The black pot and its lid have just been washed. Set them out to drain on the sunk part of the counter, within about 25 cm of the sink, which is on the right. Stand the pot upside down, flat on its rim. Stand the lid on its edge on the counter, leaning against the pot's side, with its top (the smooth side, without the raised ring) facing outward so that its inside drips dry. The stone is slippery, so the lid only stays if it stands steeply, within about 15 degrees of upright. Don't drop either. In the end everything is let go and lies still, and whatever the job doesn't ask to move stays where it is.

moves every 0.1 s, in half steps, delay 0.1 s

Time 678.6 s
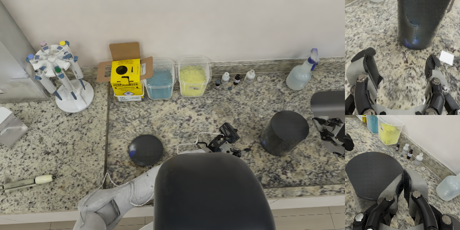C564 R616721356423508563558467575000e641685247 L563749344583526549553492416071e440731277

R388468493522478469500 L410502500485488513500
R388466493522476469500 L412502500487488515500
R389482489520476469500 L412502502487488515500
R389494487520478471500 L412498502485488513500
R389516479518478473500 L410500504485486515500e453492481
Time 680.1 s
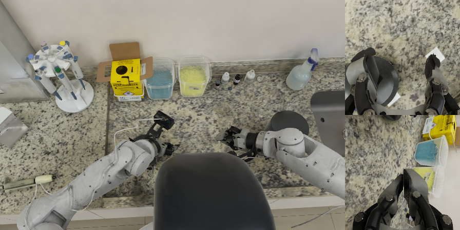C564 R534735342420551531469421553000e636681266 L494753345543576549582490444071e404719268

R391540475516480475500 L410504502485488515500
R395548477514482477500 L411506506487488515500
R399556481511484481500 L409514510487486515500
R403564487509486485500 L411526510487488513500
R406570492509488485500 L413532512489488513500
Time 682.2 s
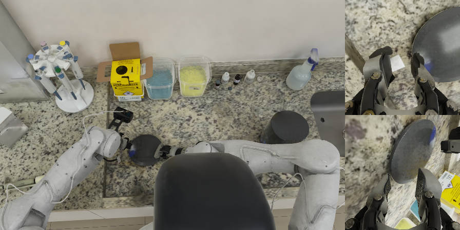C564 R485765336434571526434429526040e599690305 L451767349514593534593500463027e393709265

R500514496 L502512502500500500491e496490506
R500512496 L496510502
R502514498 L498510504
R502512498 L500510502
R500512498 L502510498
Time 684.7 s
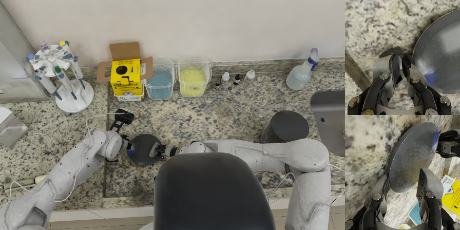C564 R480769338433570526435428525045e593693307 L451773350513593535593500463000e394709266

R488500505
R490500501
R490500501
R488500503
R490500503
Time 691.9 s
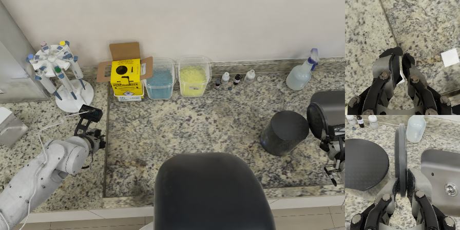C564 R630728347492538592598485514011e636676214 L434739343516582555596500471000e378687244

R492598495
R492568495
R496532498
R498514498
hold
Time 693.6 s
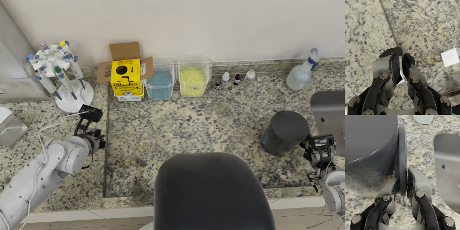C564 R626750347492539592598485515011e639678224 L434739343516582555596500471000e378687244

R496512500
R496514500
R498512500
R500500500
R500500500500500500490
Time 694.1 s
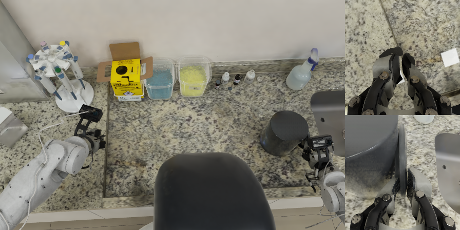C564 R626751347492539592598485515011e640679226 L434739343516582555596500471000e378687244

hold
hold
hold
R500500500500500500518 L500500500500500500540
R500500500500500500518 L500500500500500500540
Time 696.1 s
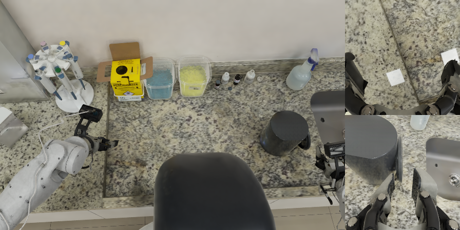C564 R627733335492539592598485514028e631671205 L434739343516582555596500471120e378687244

hold
hold
hold
hold
hold
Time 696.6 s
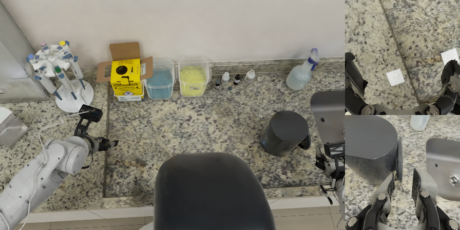C564 R627732335492539592598485515028e631671205 L434739343516582555596500471120e378687244

hold
hold
hold
hold
hold
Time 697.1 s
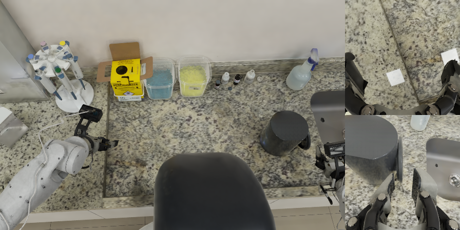C564 R627732335492539592598485515028e631671205 L434739343516582555596500471120e378687244

done
